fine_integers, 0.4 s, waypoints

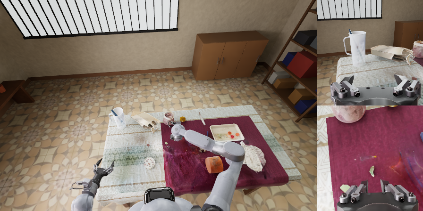R 601 -176 58, 32 -6 -94, -19 -98 0, 28. L 413 334 198, 92 -24 -30, -25 -97 2, 90. Camera -44 1 1193, 68 -4 -73, -9 -100 -2
60080,-17557,5834,30571,-2965,5164,2763,41281,33438,19760,23943,-2826,17518,8980

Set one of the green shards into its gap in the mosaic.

62841,-17646,1542,30536,-3226,4886,2708,41281,33438,19760,23943,-2826,17518,8980
